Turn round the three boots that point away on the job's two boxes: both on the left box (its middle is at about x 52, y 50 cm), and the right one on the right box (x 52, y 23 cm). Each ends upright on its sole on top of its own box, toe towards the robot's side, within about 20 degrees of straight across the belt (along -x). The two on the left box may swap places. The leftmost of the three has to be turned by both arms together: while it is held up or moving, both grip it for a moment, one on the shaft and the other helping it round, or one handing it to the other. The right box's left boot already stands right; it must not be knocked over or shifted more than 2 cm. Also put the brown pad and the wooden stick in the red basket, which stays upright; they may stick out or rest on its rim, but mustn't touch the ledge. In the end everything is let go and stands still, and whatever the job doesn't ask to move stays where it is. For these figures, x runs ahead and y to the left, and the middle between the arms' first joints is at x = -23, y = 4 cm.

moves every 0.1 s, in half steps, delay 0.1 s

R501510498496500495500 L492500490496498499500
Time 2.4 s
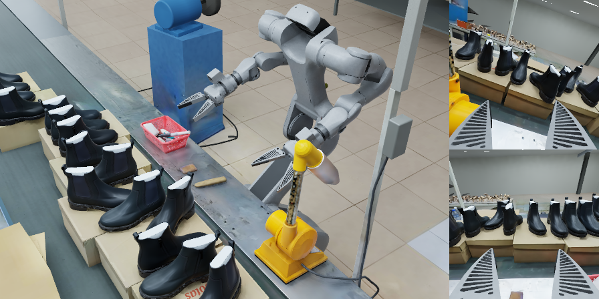C534 R457760701422535449446502584119e604720772 L531761594422537449438469572119e657718697

R501520498492500490500 L485500480491498499500
R502544494484502477482 L466496453481494497500e506560434
R502562489479504467482e472554481 L450494430472492495500e498586407
R502580487478504461475e455570477 L432490415466494494493
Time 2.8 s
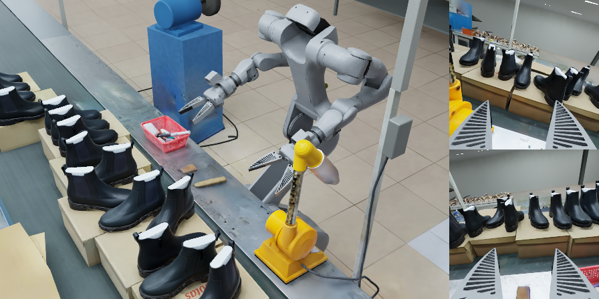C534 R457766700426539446448516584104e602724769 L527761587425534443435477572119e656726690

R501592484479504459484 L423488403465492491493
R500600478495502465483 L422488397473494489495
R501600474508500474492e436566484 L424490394482496488500e409594384
R500598471529496486494e437554504 L432490387488498485500e400580373
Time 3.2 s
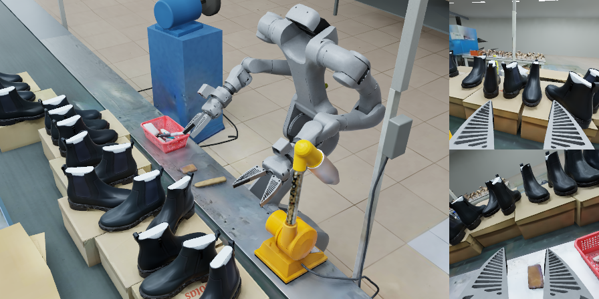C534 R458785697436554444457535583075e592738763 L513761568430527434430497572111e644746670

R504602469547492495500 L433490385494500484500
R499586473548490501500 L433488385498500492500
R496572478544490503500 L434486386499500497500
R494548487531494504500 L442490401502502504500
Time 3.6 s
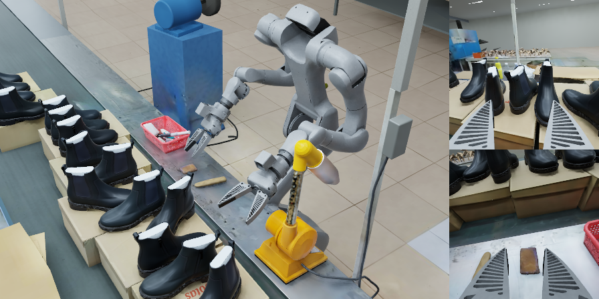C534 R460805691441571460454512588072e581747762 L502761545434531432429506571110e625758647

R494530491519496503500 L448492412504500508500
R497514498509498501500 L464492439503500509500
R497504501 L472490462503500509500
L487494484
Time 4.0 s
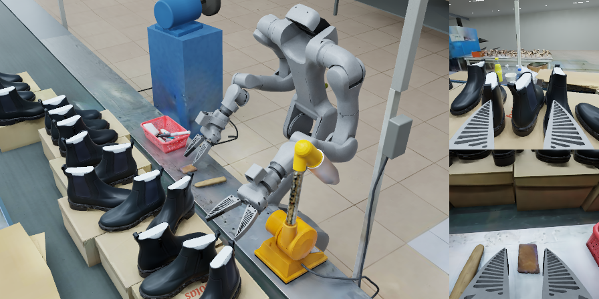C534 R460811689441574467452501587072e576751760 L494760530433530432429501571110e614759635

L493496496
L496498499
hold
hold
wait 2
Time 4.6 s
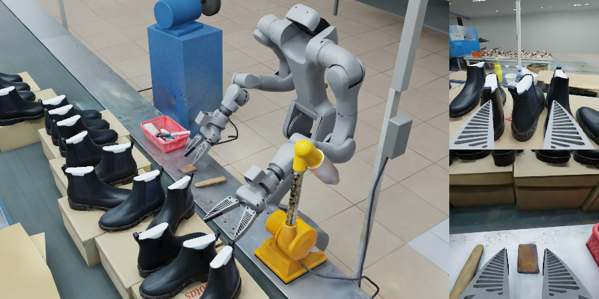C534 R460811689441574467452500587072e576751760 L493760528433530432429500570110e612759634

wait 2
R498506499
R497510501
R496510499
R496510499
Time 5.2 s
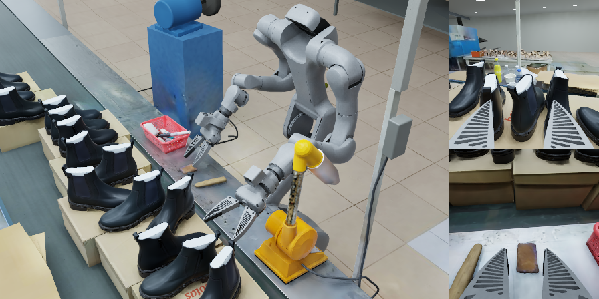C534 R459812690442574468452500588072e576751760 L492760528433530432429500571110e612759634

R497510501
R497510501500498500492
R498512499500498500492
R498512499
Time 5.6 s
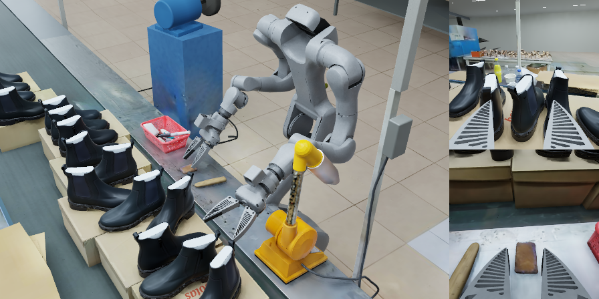C534 R459814690442574468451500587065e575751761 L492760528433530432429500571110e612759634

R497510498
R498510499e492500516
R498506499e492500516
R497506501
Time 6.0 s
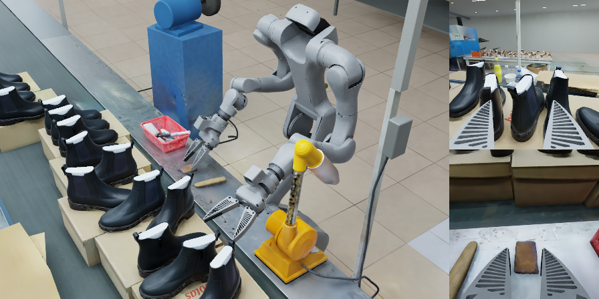C534 R458817690442574467451500587063e574751762 L492760528433530432429500571110e612759634

R498508499
R498510499
R499512497
R501508496
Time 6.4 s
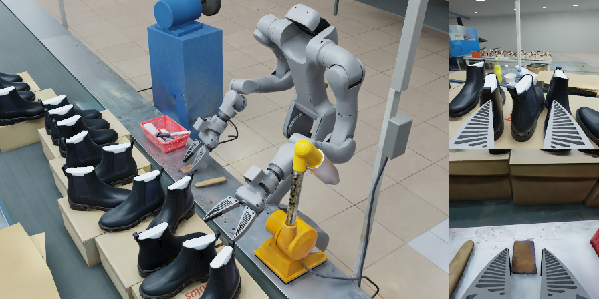C534 R457818691441574468451499587063e573751764 L492760528433530432429500571110e612759634

R502508497
R503508495
R503508495
R503504495
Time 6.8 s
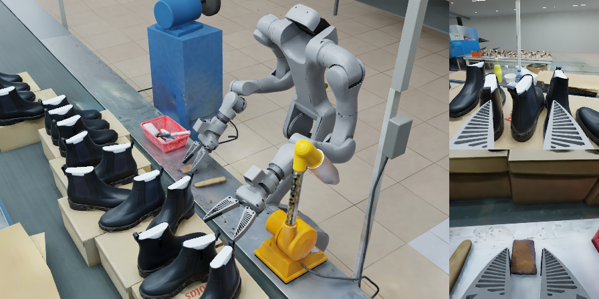C534 R457820691441574468451500587063e573751764 L492760528433530432429500571110e612759634

R503504495
R503502495e495500511
R503502495
R503502495
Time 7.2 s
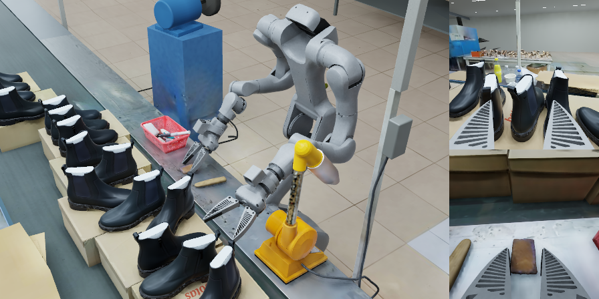C534 R457821691442574468451500587063e573751765 L492760528433530432429500571110e612759634

R503504495
R504504493
R500500500
hold
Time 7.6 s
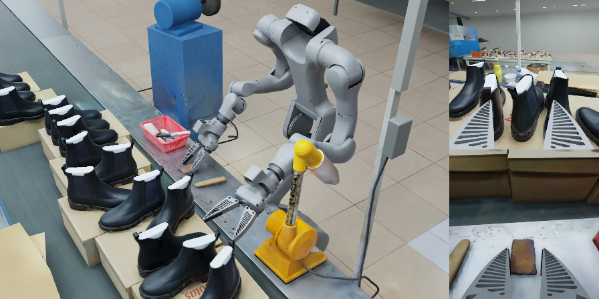C534 R457821691441574468451499587063e572751765 L492760528433530432429500571110e612759634

hold
hold
R502500497500500500486
R502500497500500500486
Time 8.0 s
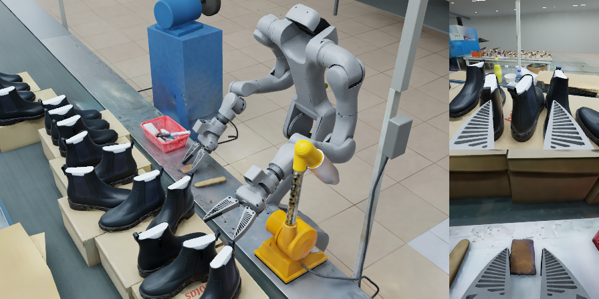C534 R457821691441574467451500587059e572751766 L492760528433530432429500571110e612759634

R501502498500500500485
R500502500502500501492
R500502500502500501490
R500502500500500500493
